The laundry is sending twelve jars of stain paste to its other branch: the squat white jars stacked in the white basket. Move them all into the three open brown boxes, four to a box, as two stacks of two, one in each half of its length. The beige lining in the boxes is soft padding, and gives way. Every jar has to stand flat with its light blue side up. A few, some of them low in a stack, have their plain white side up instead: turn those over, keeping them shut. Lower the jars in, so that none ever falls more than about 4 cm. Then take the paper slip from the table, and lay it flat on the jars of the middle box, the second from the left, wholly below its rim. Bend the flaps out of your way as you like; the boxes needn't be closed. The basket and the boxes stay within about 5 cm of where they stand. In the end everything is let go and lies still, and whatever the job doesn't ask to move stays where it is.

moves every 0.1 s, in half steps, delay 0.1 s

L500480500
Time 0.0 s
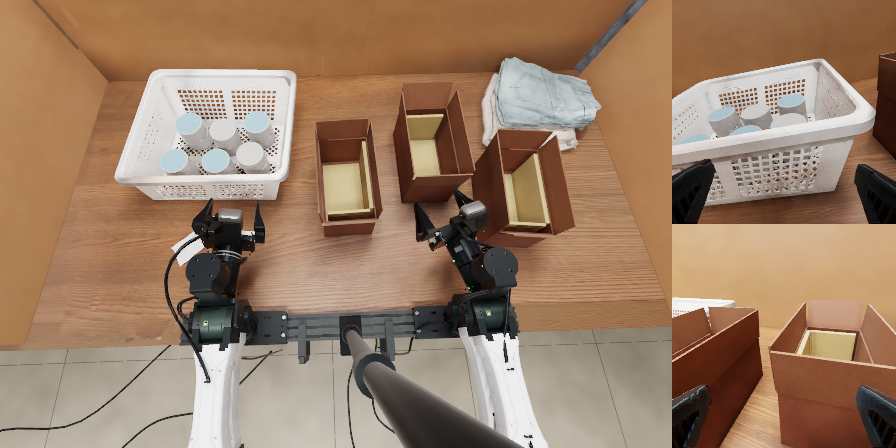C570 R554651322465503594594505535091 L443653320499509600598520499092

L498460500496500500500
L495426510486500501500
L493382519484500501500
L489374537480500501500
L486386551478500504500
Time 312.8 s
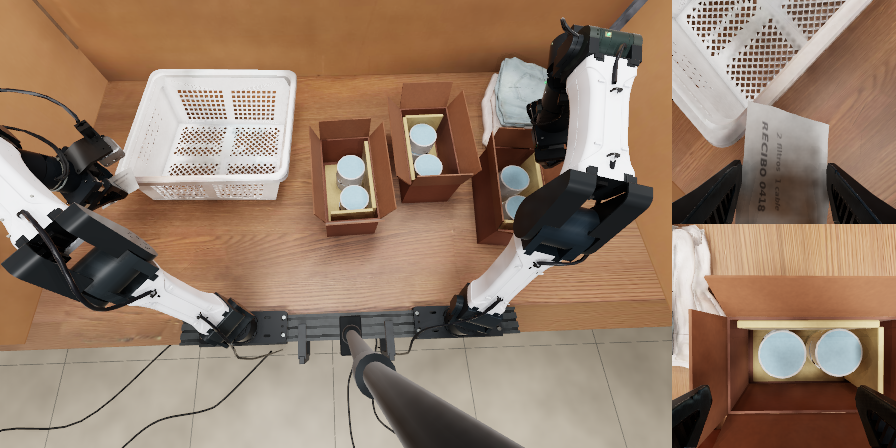C570 R611643346538593497493499400090 L387644327519594529570507429055

L527462568497478514490
L529476572495478510490
L531486576493480509490
L535494576495478508490
L537492574497478508490
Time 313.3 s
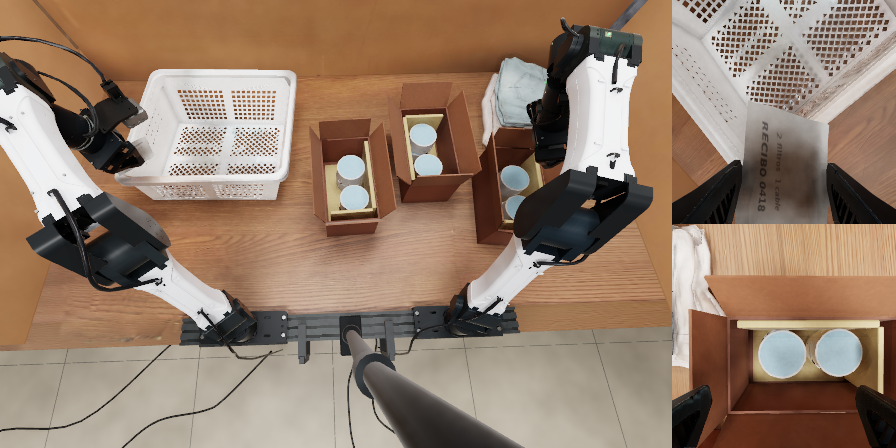C570 R611643346538593497493499400090 L395639341510596527575510434055

L539488573499478510490
L541486573503478510490
L547488569503478510490
L549486569505480510490
L551486571509480509490
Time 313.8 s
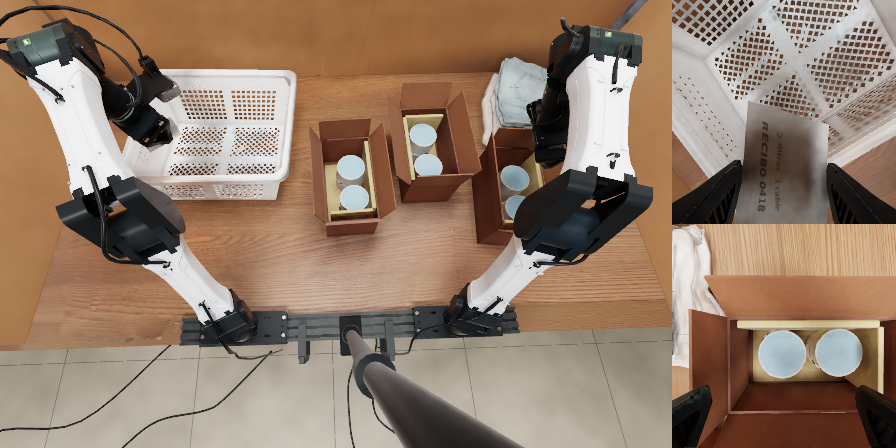C570 R611643346538593497493499400090 L406640355504597524579511440055

L553486566509480509490
L553486566511480509490
L557484564513480509490
L561486562515480507490
L562484562515480507490
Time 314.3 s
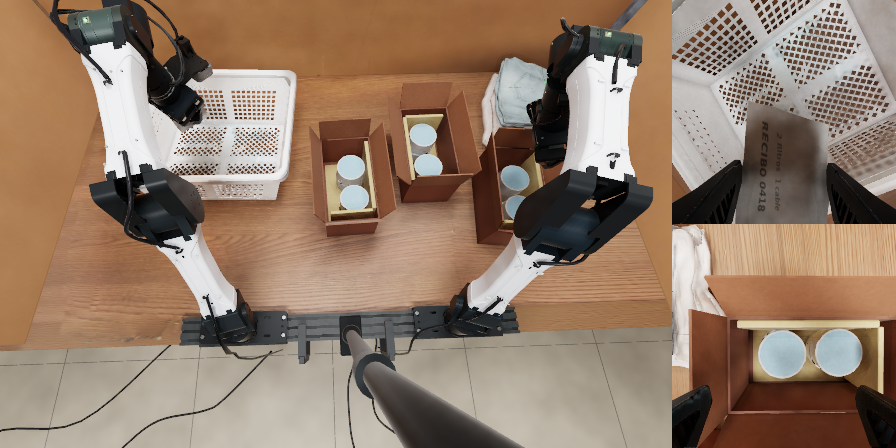C570 R611643346538593497493499400090 L419640367499596526582516446055

L564484558514480505490
L568486553516480505490
L567488547514480503490
L569484547518480503490
L571486545518480501490
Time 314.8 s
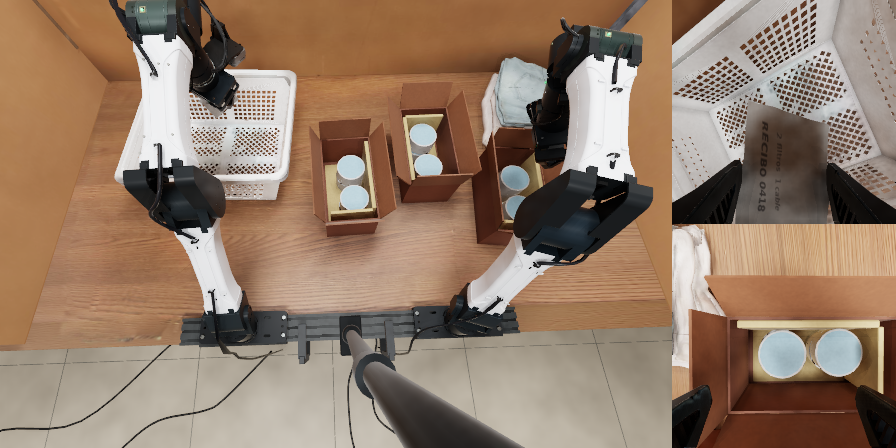C570 R611643346538593497493499400090 L435639377495594532586521453055

L573486543520480501490
L575484541520480499490
L577484539520482499490
L577484537522482496490
L579484535522482496490
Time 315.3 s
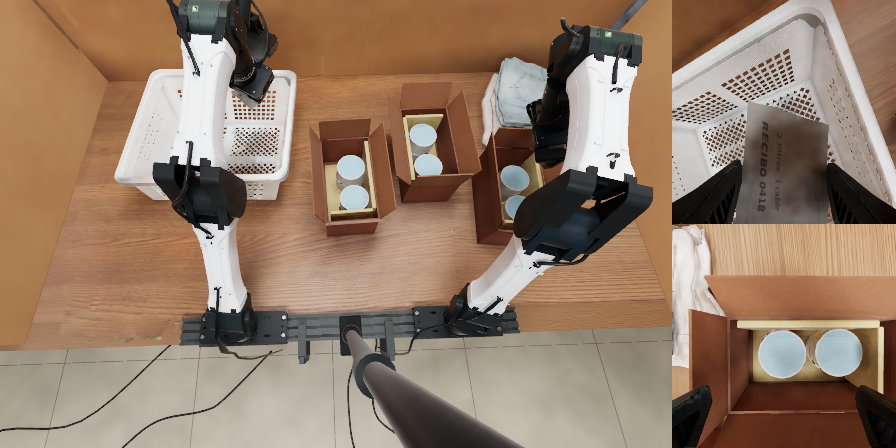C570 R611643346538593497493499400090 L452639383493592540589524460055

L580484526520482495490
L580488526520482495490
L582486526522482492490
L582482522524482492490
L581482518521482490490
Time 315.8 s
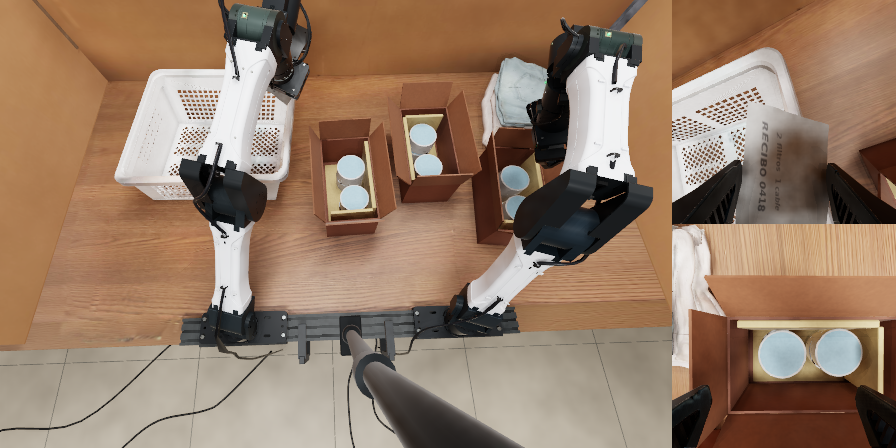C570 R611643346538593497493499400090 L470639387494588548592524468055

L581486510519482491490
L583490508519484489490
L583488508519484489490
L580494498515484489490
L582492498515484487490
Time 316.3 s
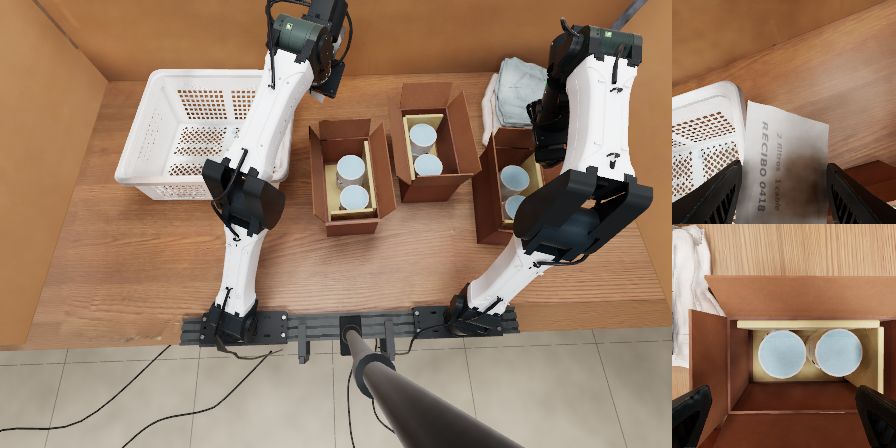C570 R611643346538593497493499400090 L489638388497582556595520475055

L582494500515484487490
L584494496515484487490
L584486496517484485490
L584476494521484482490
L584474492521486480490
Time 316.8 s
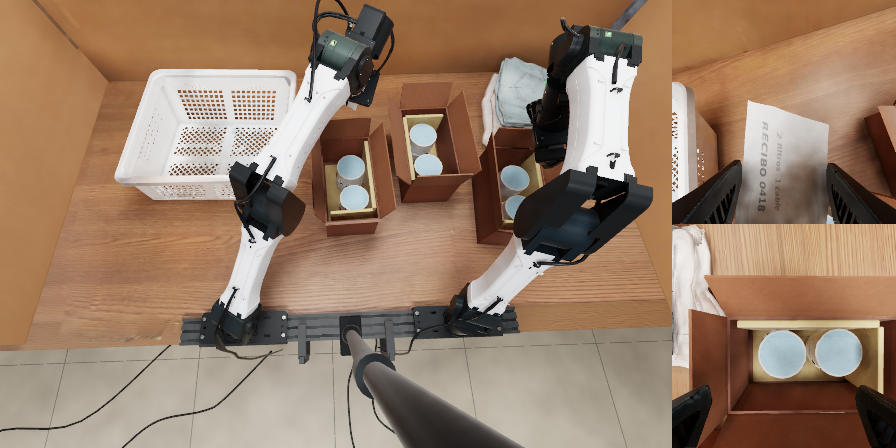C570 R611643346538593497493499400090 L507640384500580560597515480055

L581478486519486481490
L579484482515486481490
L579492480513486481490
L581494480513486481490
L581488478515486479490
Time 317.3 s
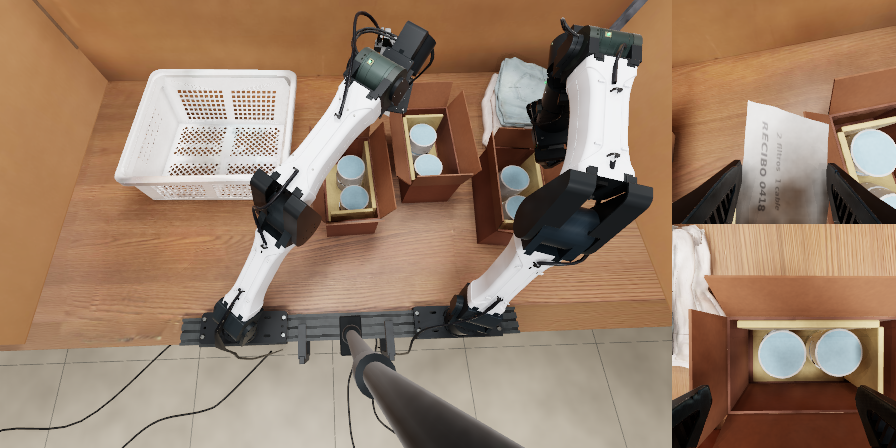C570 R611643346538593497493499400090 L524639379506575565599505485055

L580482474517486479490
L578480470516486477490
L576488469515486479490
L572498463511486479490
L566506463507488481490
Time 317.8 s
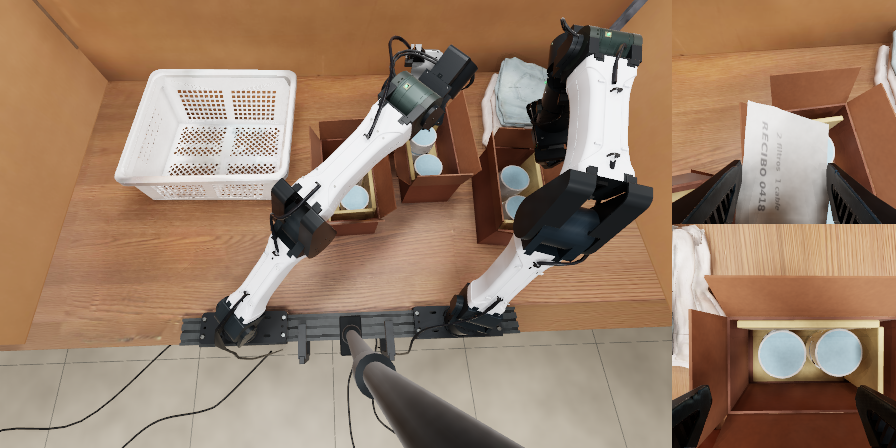C570 R611643346538593497493499400090 L542638372514569571599493488055

L556510466505488486490
L542504477505488488490
L535508489507490489490
L530502496509490489490
L526498496509492489490
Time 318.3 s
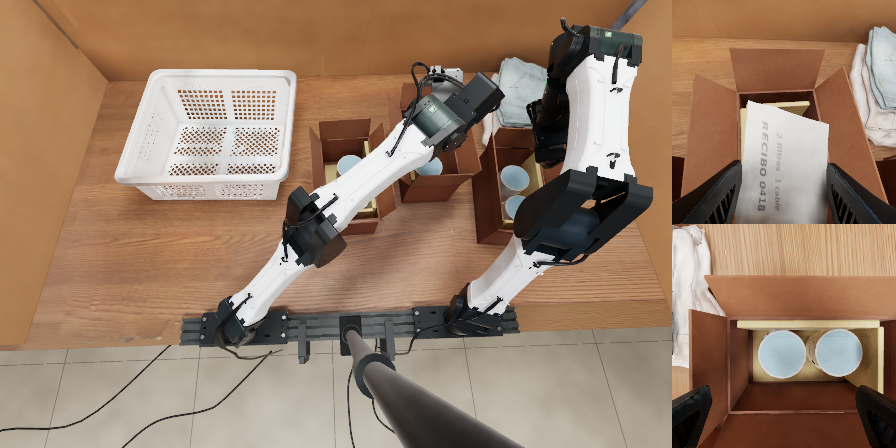C570 R611643346538593497493499400090 L552641365517567572598485491055

L520504495506492494490
L516504493504494496490
L514502499506494496490
L514506503506496498490
L514512505506496498490
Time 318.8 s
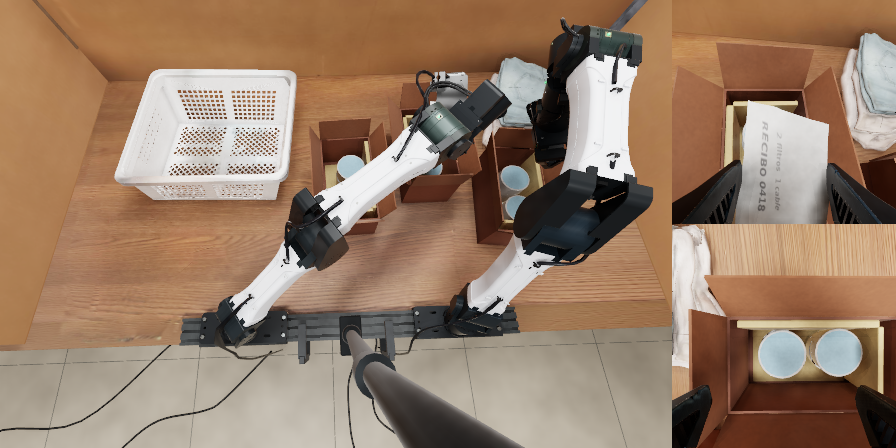C570 R611643346538593497493499400090 L556642365519566573598481492055

L514518503
L510518501
L508512499
L506506502
L504504502
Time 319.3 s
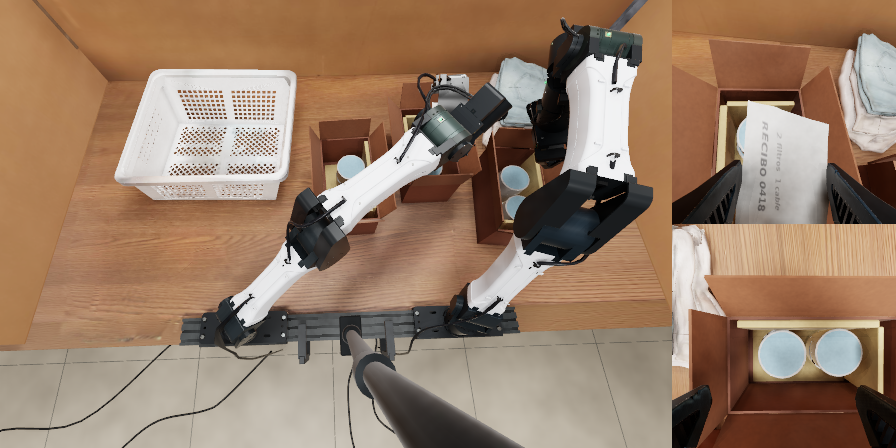C570 R611643346538593497493499400090 L557644365519565573598480492055

L504504502
L504504502
L504504500
L504502500
L504502502
L504502502
L504502502
L504502500
L504502502
L504502500
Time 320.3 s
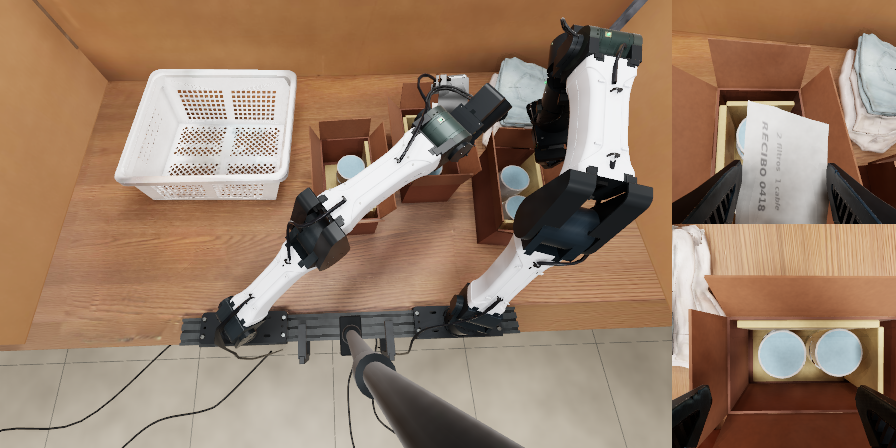C570 R611643346538593497493499400090 L557644365519565573598480492055

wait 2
L506518496500496504490
L507538491497496508490
L507562491493496511490
L508570497493496511490
L504540500496496506490
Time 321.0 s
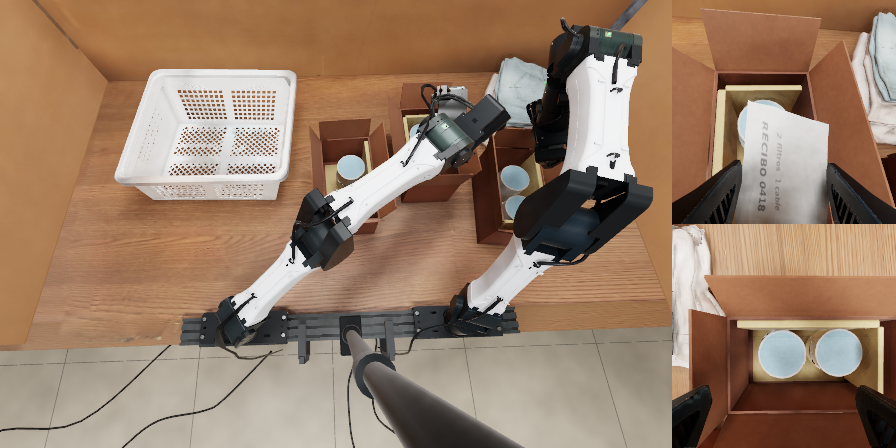C570 R611643346538593497493499400090 L558652364515569571599485494055

L500540502496498506490
L502534506498498504490
L502530506498498502490
L502540506496498504490
L502540506496498504490
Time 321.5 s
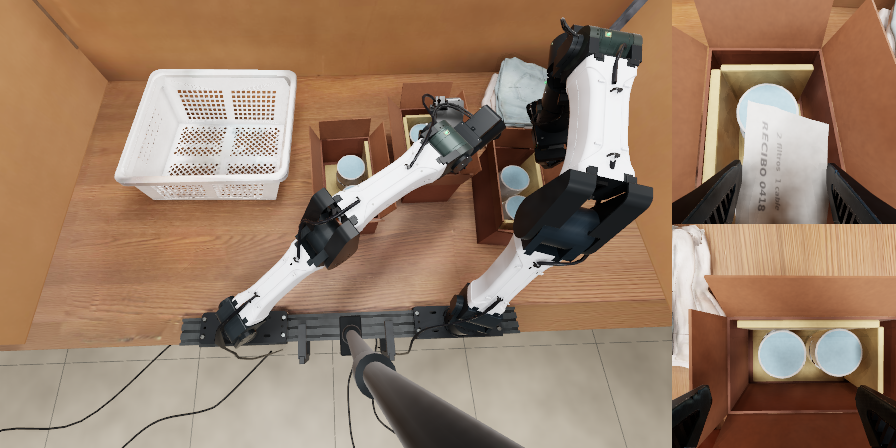C570 R611643346538593496493499400090 L558661363511572568599490495055

L502534506496498504490
L502514506
L505500510
L505492510504498494490
L505496510
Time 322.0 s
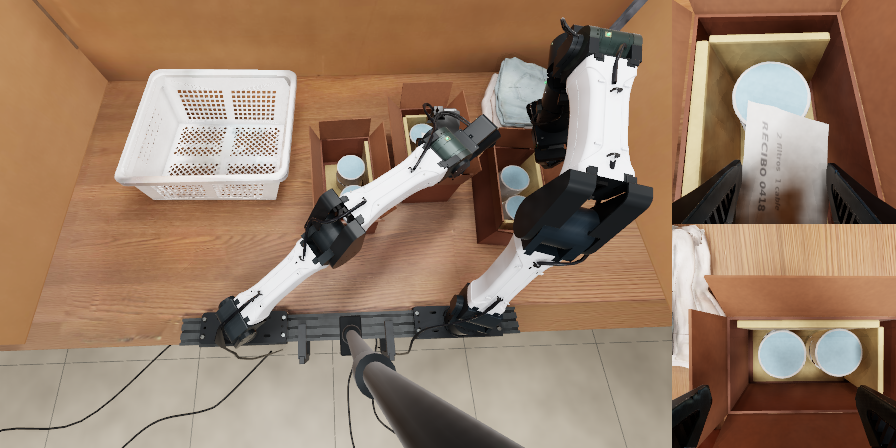C570 R611643346538593496493499400090 L557668363507575566600494495055

L500502506502498498490
L496504504
L498502504
L498502504
L498492504
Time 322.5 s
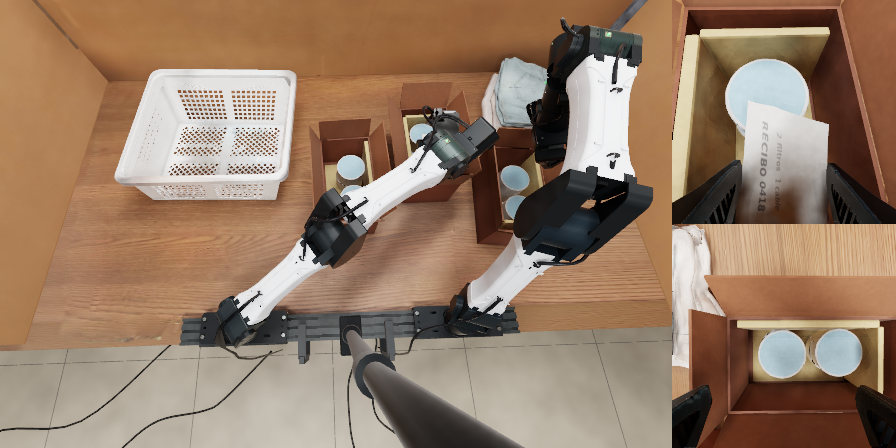C570 R611643346538593496493499400090 L558671364508575566600494495055

L496490504
L496490504
L496490504
L496490502
L496490502
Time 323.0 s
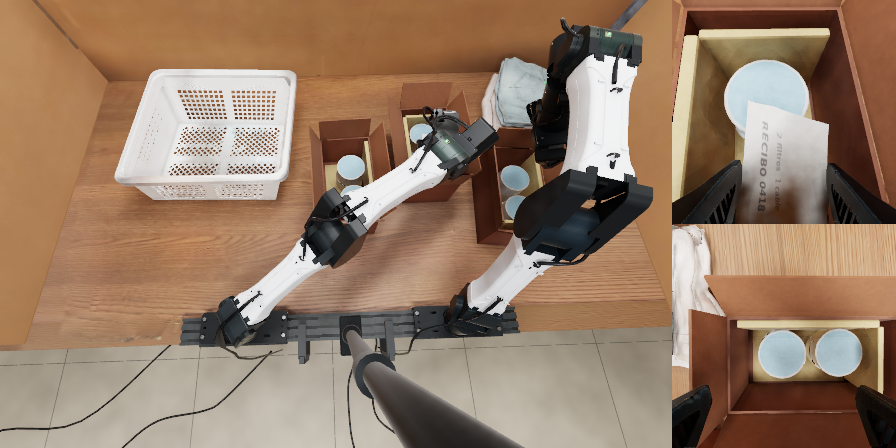C570 R611643346538593496493499400090 L558671364508574566600494495055

L498490502
L498490502
L498490502
L496490502
L498490502
L498490502
L498490502500500498514
L496490502500500498514
L500470504502500494510
L502450506505500490500
L504420506509498485500
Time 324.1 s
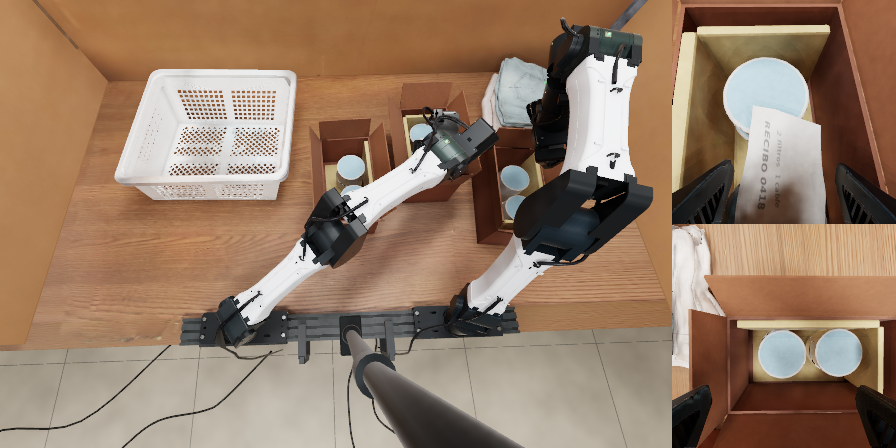C570 R611643346538593496493499400090 L558672364508575565600494495067

L504392506513498483500
L504368504517498479500
L502364502518498477500
L494340494522498474500
L494350494520498477500
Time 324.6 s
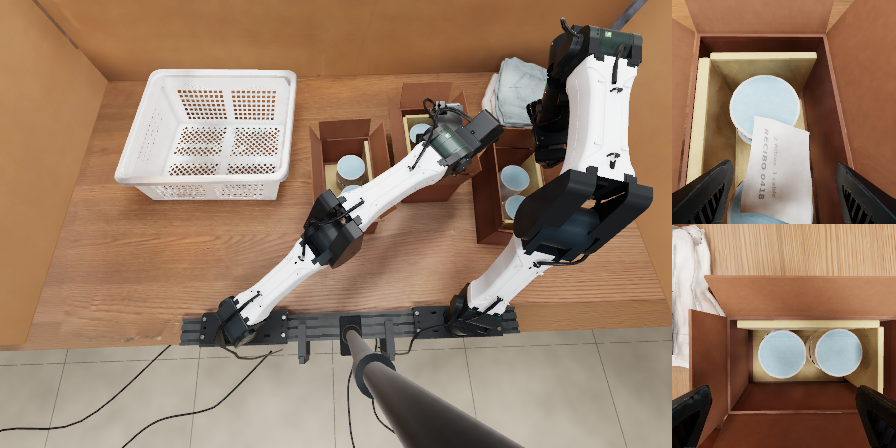C570 R611643346538593496493499400090 L559663364511573568599490495067

L491326491524498474500
L477336482519498481500
L464338470517498483500
L470356478517498483524
L458372467515498485524
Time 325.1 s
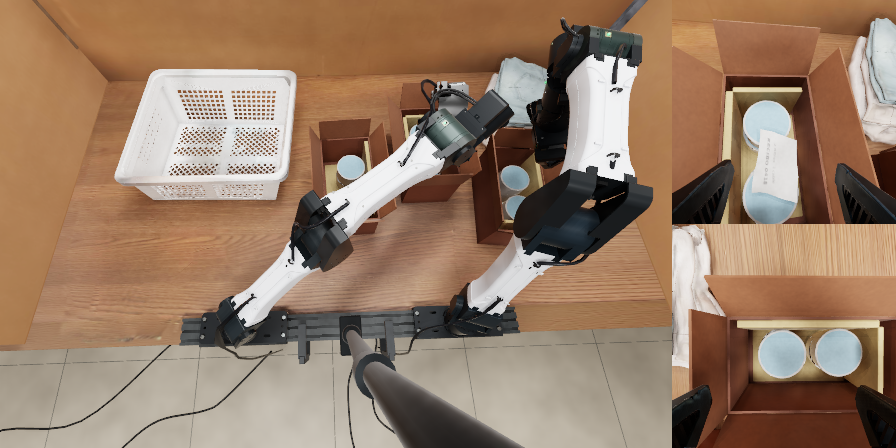C570 R611643345538593496493499400090 L556644362516568572598483494073

L447404458509498491511
L436432442
L434434439506498496500
L434432439508498493500
L440430446507498491500
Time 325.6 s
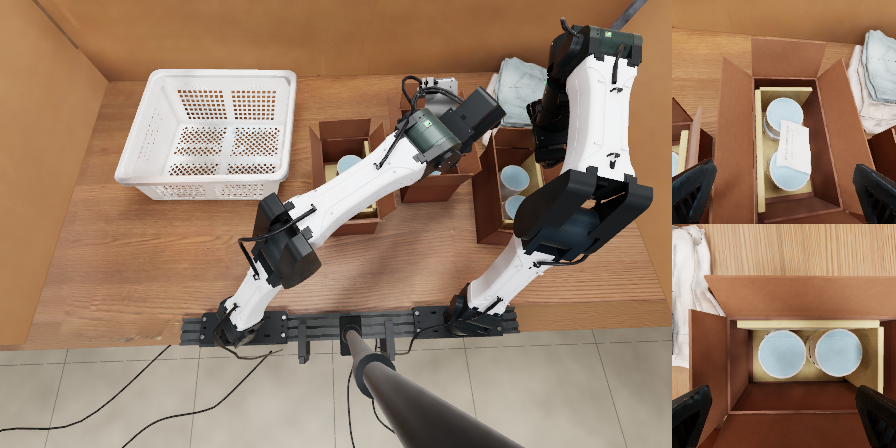C570 R611643345538593496493499400090 L545635353516567572598483494090

L453438459507498491500
L464444468507498491500
L470454472508498493500
L479458481508498493500
L485456489509496491500
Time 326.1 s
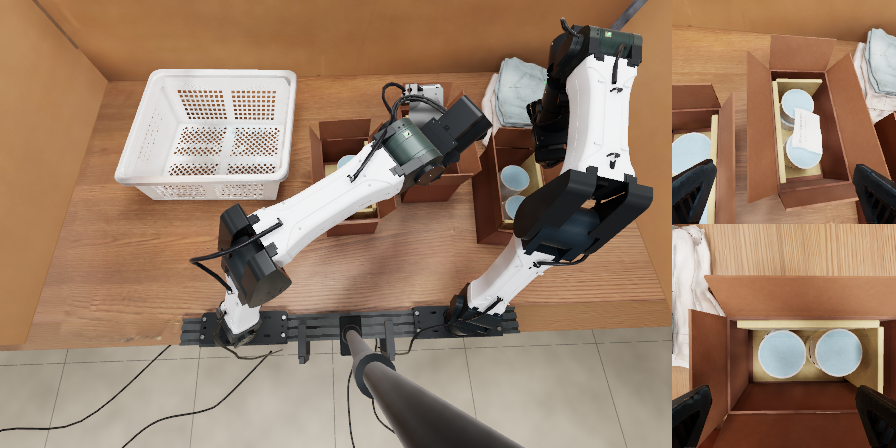C570 R611643345538593496493499400090 L538631346517567572598483493090

L492466495508496493500
L494476496506496496500
L496480498506498496500
L498486498504498498500
L498492500
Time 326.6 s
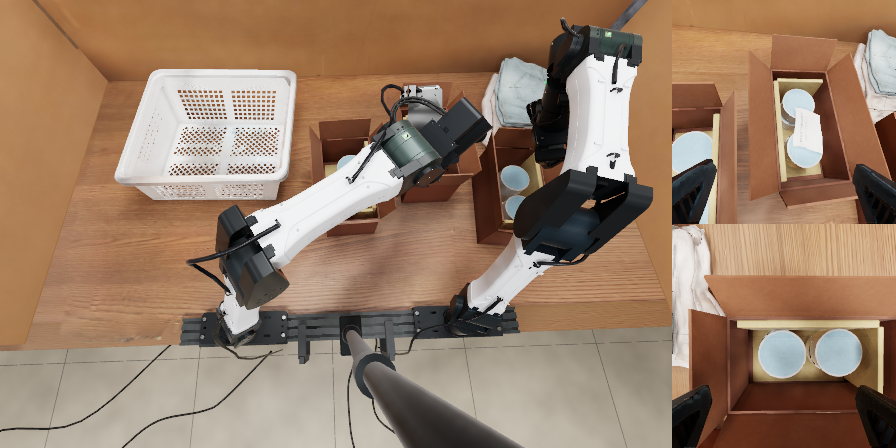C570 R611643345538593496493499400090 L538631345516567572598483494090

L500496500504498500500
L500502500502498502500
L502504502
hold
hold
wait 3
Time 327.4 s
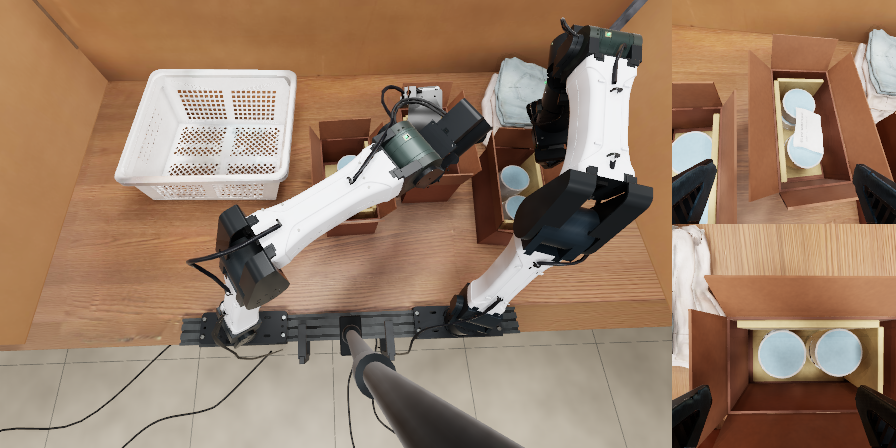C570 R611643345538593496493499400090 L538631345516567573598483494090

hold
hold
hold
hold
hold
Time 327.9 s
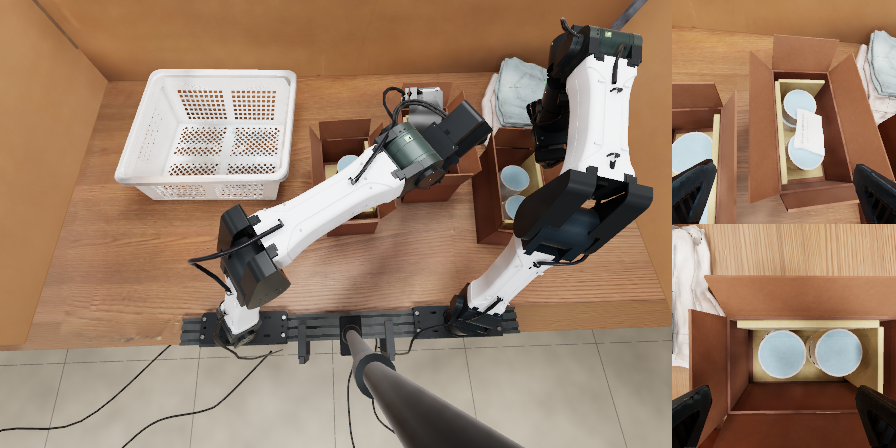C570 R611643345538593496493499400091 L538632346515566573599484495090

hold
hold
hold
hold
hold
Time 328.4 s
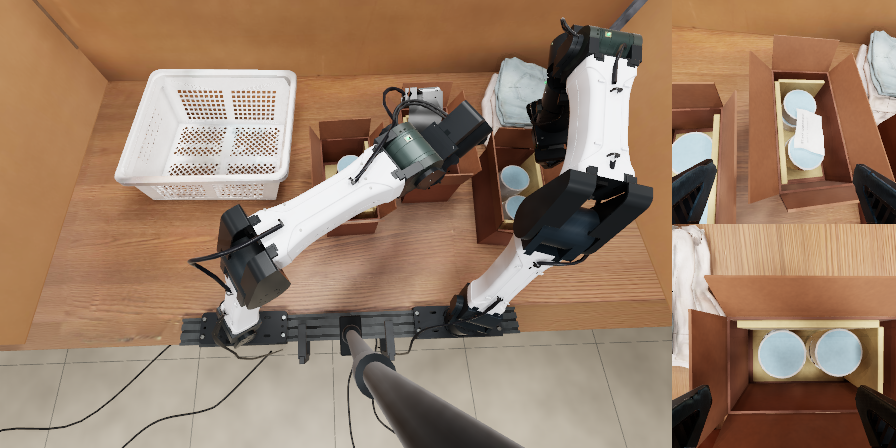C570 R611643345538593496493499400091 L538632346515566573598484495090

hold
hold
hold
hold
hold
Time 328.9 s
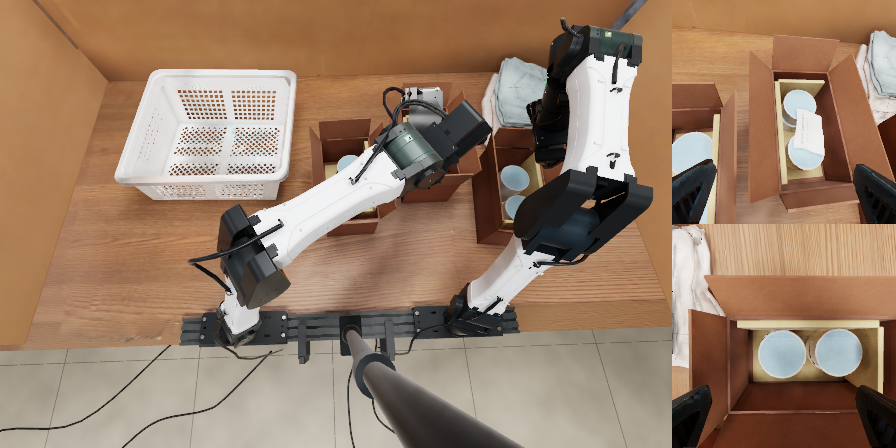C570 R611643345538593496493499400090 L538632346515566573598484495090

done
